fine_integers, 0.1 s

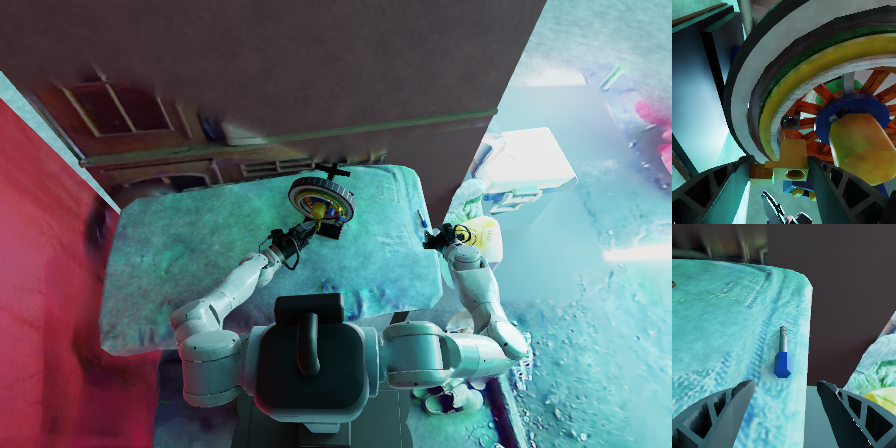R 515 -424 52, 81 17 -57, 20 -98 0, 51. L 533 -3 97, 63 -78 2, 1 4 100, 39. Camera -169 -33 1320, 50 -3 -86, -5 -100 0
51514,-42422,5158,-26829,-2721,-14137,5102,53265,-334,9705,14749,5468,5093,3949

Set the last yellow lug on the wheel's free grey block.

51516,-42415,5160,-26825,-2719,-14132,5073,53624,-507,9712,14756,5420,5111,2548
